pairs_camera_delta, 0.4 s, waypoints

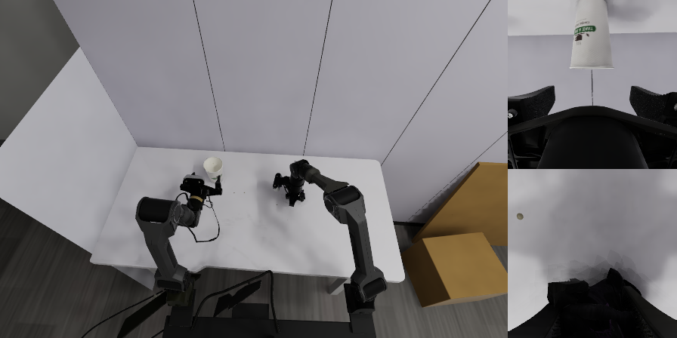R 172 121 1203, -1 55 83, 25 -81 54, 37. L -194 33 1103, 14 -63 76, -99 -11 10, 99. Camera 1077, -2 -57 -82

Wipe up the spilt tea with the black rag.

R: position x=+20 y=-8 z=-5 rotation rx=+1.9 ry=-0.7 rz=+0.5 grip=-3 | L: position x=+0 y=+0 z=+0 rotation rx=+0.1 ry=+0.1 rz=+0.0 grip=+1
